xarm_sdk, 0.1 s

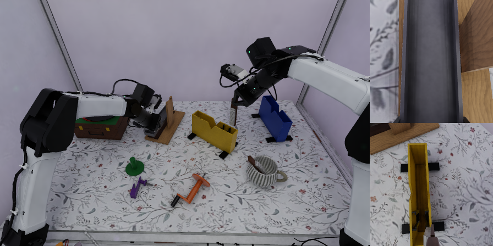R 437 -159 230, 40 39 -83, 74 -67 4, 10. L 505 157 61, 53 -21 -82, -35 -94 2, 47. Camera -166 -6 654, 76 3 -65, 3 -100 -2
right.set_servo_cartesian([437.4, -159.3, 230.2, 176.9, -33.9, 49.6])
right.set_gripper_position(85)
left.set_servo_cartesian([505.3, 156.7, 60.9, 178.4, -34.6, -19.3])
left.set_gripper_position(420)

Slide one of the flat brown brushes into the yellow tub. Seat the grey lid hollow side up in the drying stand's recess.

right.set_servo_cartesian([437.9, -148.8, 242.6, 178.6, -37.6, 50.6])
right.set_gripper_position(0)
left.set_servo_cartesian([526.2, 157.7, 57.5, 179.7, -35.7, -18.0])
left.set_gripper_position(21)
